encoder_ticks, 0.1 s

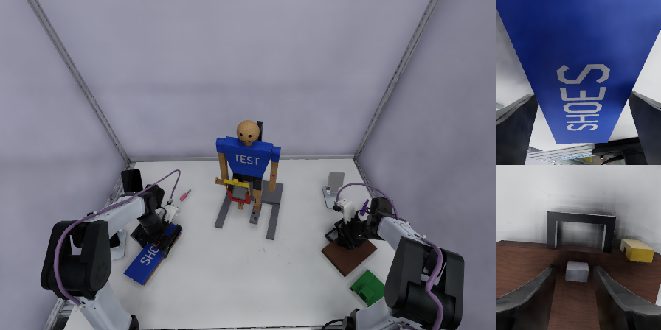R joints -23 92 51 -31 -29 -53, 306 -372 38, 45 34 -83, 58 -81 -2, 39. L joints -2 104 67 -53 0 23, 284 310 34, 0 0 -100, -42 -91 0, 90. Camera -79 -18 836, 69 -1 -72, -2 -100 0
1791,3096,2624,1697,1717,1441,39,2023,3237,2809,1445,2045,2310,90

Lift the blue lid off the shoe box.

1791,3096,2624,1697,1717,1441,40,2022,3236,2807,1450,2045,2315,90
